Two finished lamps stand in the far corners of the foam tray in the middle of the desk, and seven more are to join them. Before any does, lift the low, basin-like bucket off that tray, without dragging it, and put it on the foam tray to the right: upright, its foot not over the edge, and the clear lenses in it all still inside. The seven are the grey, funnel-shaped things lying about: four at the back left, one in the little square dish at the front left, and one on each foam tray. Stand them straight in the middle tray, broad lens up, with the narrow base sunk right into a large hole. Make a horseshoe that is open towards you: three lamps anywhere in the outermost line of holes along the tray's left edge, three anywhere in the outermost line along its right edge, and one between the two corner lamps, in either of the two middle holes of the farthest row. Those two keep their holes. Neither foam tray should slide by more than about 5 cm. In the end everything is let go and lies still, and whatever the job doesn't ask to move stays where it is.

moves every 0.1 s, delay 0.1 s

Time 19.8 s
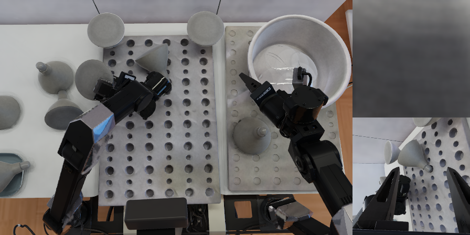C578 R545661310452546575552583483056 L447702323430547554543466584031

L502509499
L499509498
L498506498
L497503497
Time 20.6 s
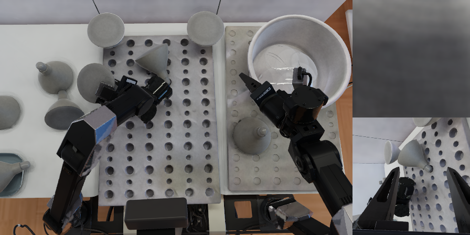C578 R545661310452546575552583483056 L447704322431547556544466583031

L497505499495502504490
L499507501492504506490
L500508503490505508490
L501508504488507510490
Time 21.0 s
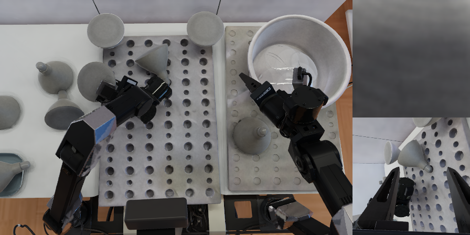C578 R545661310452546575552583483056 L447705322431546556550474583031

L502509505487508511490
L501507503492504506490
L501506504493503505490
L501505506490505507490
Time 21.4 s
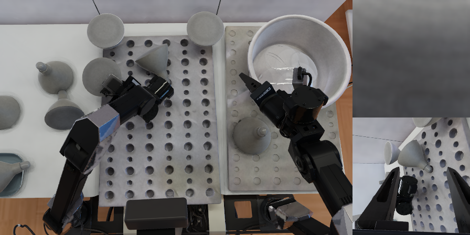C578 R545661310452546575552583483056 L449707323431546556559493580031

L500504505493504505490
L499503503
L499502502
L499501502
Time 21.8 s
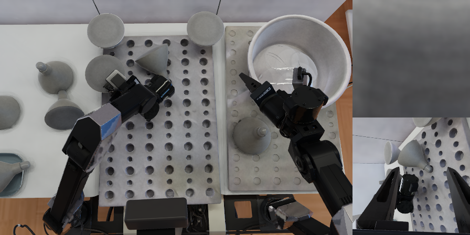C578 R545661310452546575552583483056 L449708324431546555563503577031

L499502502
L499502502
L499502501
L499500501
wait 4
L500500500500500500526
L500500500500500500526
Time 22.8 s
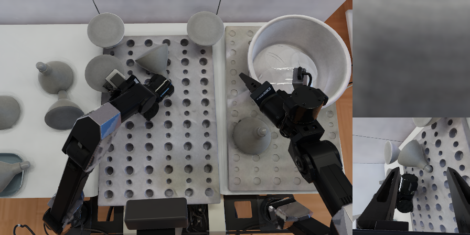C578 R545661310452546575552583483056 L449708324431547555563502578032

L500500500500500500522
L500501499500500500505
hold
hold
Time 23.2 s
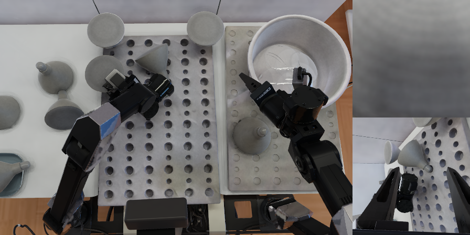C578 R545661310452546575552583483056 L449708324431546555563502578056

hold
L508495493
L515490487
L525486483499502500500
L530486481498503499500
L532487485494505494484
